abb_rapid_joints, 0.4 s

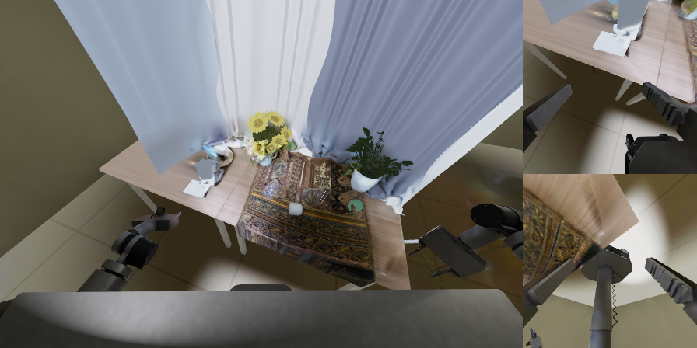R joints 114 -44 64 67 68 -89 -119, 265 -618 185, -14 28 -95, -89 -46 -1, 78. L joints -79 -91 106 -97 21 43 -25, 493 425 165, 72 0 -70, 2 -100 2, 78. Torso joints 113. Base. Camera 81 1 919, 66 -1 -75, -1 -100 0
T_ROB_R: MoveAbsJ [114.4,-44.1,64.1,67.3,67.6,-88.7,-118.6], vmax, fine, tool0;
T_ROB_R: g_MoveTo 77.7;
T_ROB_L: MoveAbsJ [-78.6,-91.4,106.4,-97.3,21.3,43.4,-25.5], vmax, fine, tool0;
T_ROB_L: g_MoveTo 77.6;
Set_torso [113.0];
Set_base [0.0,0.0,0.0];

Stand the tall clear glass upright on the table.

T_ROB_L: g_MoveTo 77.5;
Set_base [19.3,1.9,2.0];
